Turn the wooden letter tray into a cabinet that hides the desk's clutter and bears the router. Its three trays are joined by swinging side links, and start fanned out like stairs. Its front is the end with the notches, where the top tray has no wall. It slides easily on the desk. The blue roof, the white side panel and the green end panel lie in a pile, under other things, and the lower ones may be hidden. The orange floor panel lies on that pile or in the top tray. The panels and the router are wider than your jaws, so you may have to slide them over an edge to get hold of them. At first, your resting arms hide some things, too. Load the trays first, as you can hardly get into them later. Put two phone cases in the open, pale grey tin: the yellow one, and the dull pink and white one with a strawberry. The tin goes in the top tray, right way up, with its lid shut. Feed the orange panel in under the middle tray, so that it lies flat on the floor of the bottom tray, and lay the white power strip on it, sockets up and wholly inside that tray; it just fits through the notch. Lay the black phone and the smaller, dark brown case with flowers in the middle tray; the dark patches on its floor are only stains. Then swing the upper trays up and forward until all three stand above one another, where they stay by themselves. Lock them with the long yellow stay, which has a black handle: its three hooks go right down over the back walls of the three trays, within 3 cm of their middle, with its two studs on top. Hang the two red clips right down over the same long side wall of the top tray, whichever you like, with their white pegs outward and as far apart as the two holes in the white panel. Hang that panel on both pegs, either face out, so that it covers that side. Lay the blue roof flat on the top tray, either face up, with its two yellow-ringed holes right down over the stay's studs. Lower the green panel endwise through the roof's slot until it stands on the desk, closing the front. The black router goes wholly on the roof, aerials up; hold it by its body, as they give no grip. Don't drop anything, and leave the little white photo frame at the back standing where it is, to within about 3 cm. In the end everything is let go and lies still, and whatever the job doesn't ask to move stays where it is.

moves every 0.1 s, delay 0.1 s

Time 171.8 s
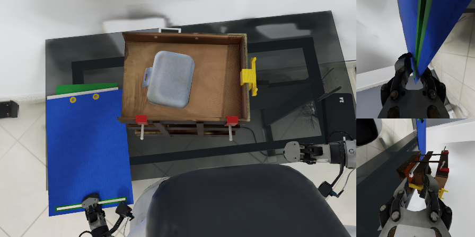C578 R578710265409541505460410515039e641618222 L421757236461529587512596474010e411670154

L490459509504500502490e491475487
L486454510504501502493
L484450513504502502495
L480448519504503503500
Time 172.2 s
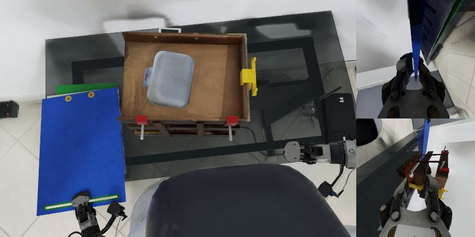C578 R578710265409541505460410515039e641618222 L416742239461524589509597477004e405661152

L477448523503504503500e472459511
L474445527503506504500e469452520
L473442528503507504496
L474441529503508504496
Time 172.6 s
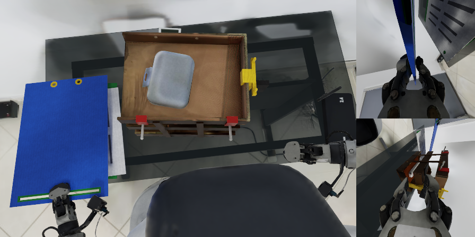C578 R578710265409541505460410515039e641618222 L405722247465520591503598480004e394644158

L477442530503509504496e489439516
L480442530503510504497e512443481
L474432532504511506497e522442468
L475425534505514508497e526443472
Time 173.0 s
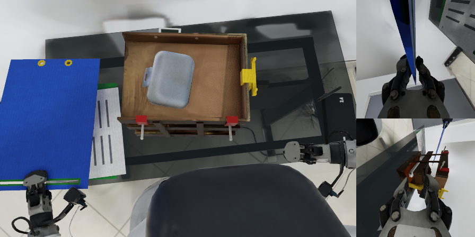C578 R578710265409541505460410515039e641618222 L397703257473516595497598483004e389624164

L480424534506515508497e526450479
L486427531506515506497
L491432528505514503497
L494434523506515502497
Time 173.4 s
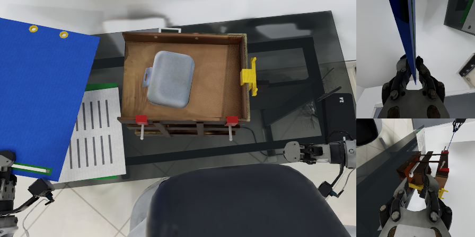C578 R578710265409541505460410515039e641618222 L389676269492509599489599490004e398607156

L497435520507517501497e514495486
L506448519506519500497e504508490
L514456520507520499497
L526473521505522498497
